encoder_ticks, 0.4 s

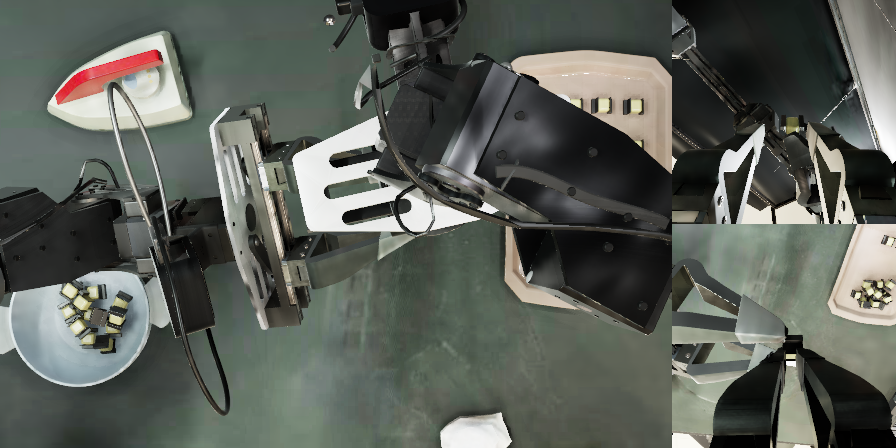R joints -25 24 -40 -1 104 52, 206 -52 270, 0 0 -100, 21 -98 0, 12. L joints 32 20 30 33 -71 8, 202 -37 251, 2 -96 29, 87 16 46, 42. Camera 145 7 861, 7 0 -100, -1 -100 0
1762,2324,1598,2033,3235,2642,12,2413,2275,2387,2422,1238,2141,42

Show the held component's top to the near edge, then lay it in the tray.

1854,2187,1884,1814,3006,2791,0,2469,2037,2624,2417,1225,2001,42
